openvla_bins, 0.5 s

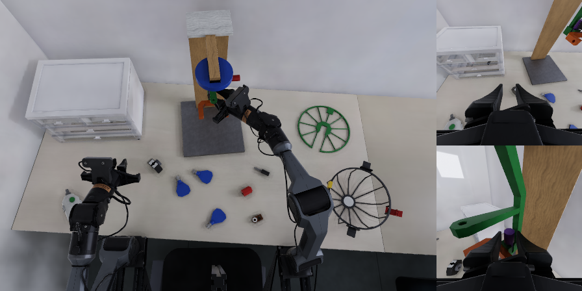R -13 -173 904, -77 -54 35, 63 -71 30, 28. L -306 54 836, 2 -51 86, 100 4 0, 25. Camera 1088, 2 -37 -93

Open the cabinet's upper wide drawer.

146 140 121 128 128 128 71 128 128 128 128 128 128 63
